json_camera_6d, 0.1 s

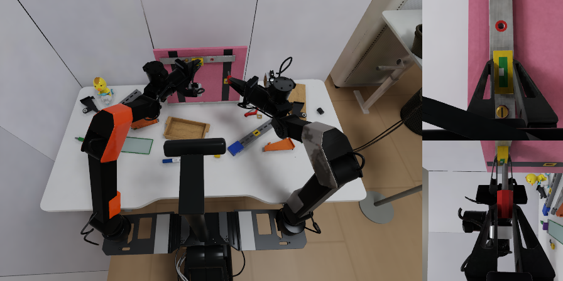R 69 -198 736, -77 -55 32, 2 49 87, 15. L -45 -275 783, 69 -64 34, 2 49 87, 18. Camera 806, -1 -49 -87
{"right": {"position": [0.069, -0.198, 0.736], "rotation": [0.638, -0.679, 0.364, 0.018, 0.486, 0.874], "gripper": 0.015}, "left": {"position": [-0.045, -0.275, 0.783], "rotation": [0.722, 0.598, -0.349, 0.019, 0.487, 0.873], "gripper": 0.018}}

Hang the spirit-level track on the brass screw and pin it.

{"right": {"position": [0.069, -0.198, 0.736], "rotation": [0.638, -0.679, 0.363, 0.019, 0.485, 0.874], "gripper": 0.000}, "left": {"position": [-0.042, -0.274, 0.783], "rotation": [0.721, 0.598, -0.349, 0.019, 0.487, 0.873], "gripper": 0.005}}
